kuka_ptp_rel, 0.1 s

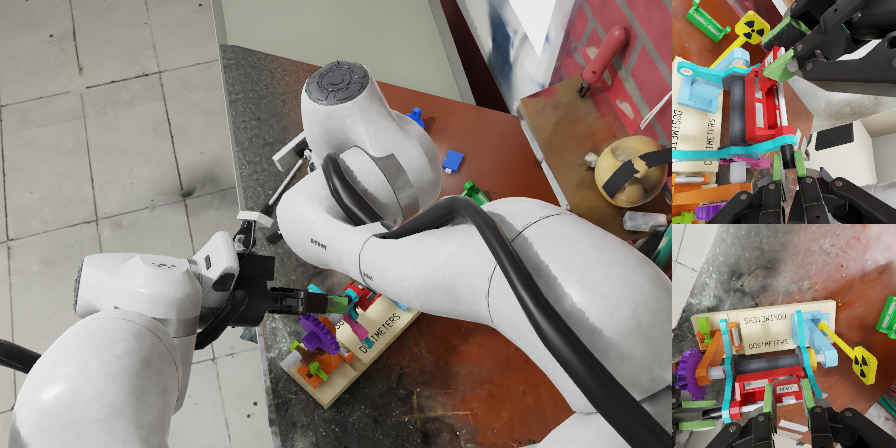R joints 29 1 -14 -121 -7 120 -14, 522 -115 251, -1 -12 -99, 56 -83 9, 28. L joints -22 6 13 -136 -76 111 78, 447 -52 223, -10 -89 -44, -51 -33 80, 13. Camera 2 62 1208, 50 -13 -86, -25 -97 0

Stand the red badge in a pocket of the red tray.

R: PTP_REL {A1 0.00, A2 0.44, A3 0.01, A4 0.36, A5 -0.14, A6 -0.59, A7 0.03}
R: GRIP(0.5)
L: GRIP(0.0)
